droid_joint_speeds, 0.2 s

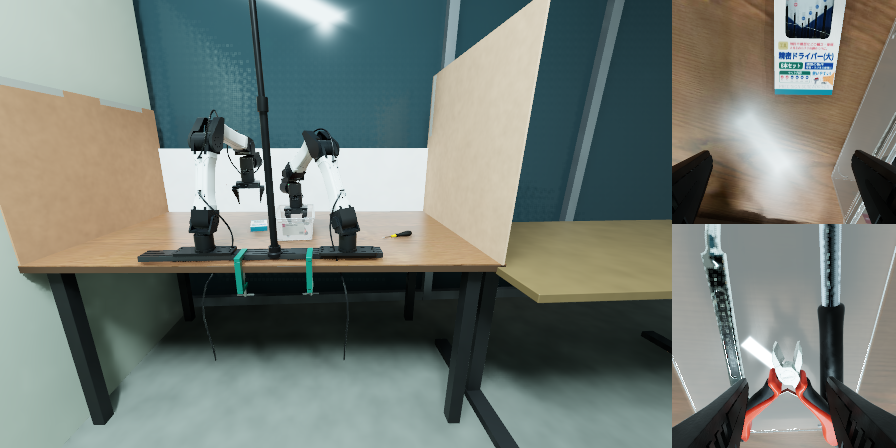R joints 37 116 81 -56 0 33, 295 -35 40, -2 -1 -100, 6 -100 1, 52. L joints -14 102 86 -71 -1 -26, 330 180 151, 6 1 -100, 24 -97 0, 91. Camera -893 -193 369, 97 -2 -26, -2 -100 0

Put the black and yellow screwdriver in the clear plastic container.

[0.00, -0.15, 0.13, -0.11, 0.00, 0.05, 0.44, 0.00, 0.00, 0.00, 0.00, 0.00, 0.00, 0.00]
